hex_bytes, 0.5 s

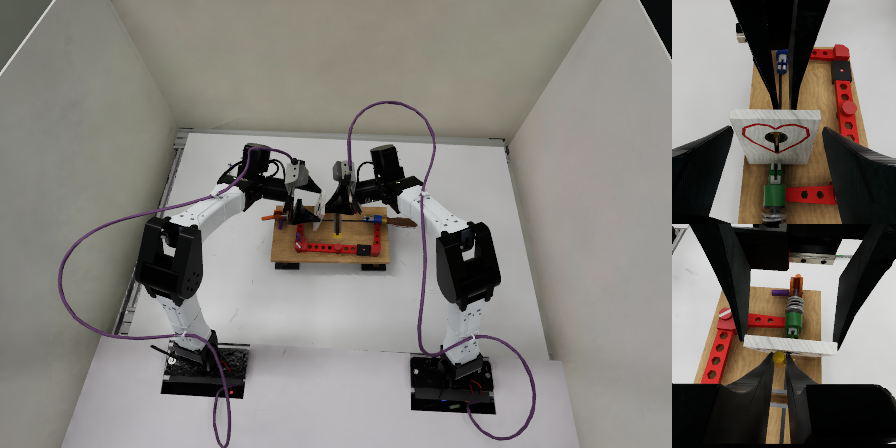R -21 823 488, -96 28 -7, -7 0 100, 10. L -48 819 497, 96 27 -2, -2 0 -100, 85. Camera 984, 0 88 47, 100 0 0

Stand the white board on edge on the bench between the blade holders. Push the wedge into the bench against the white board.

81B8088647F57FC805FFF7D780679B800800800000
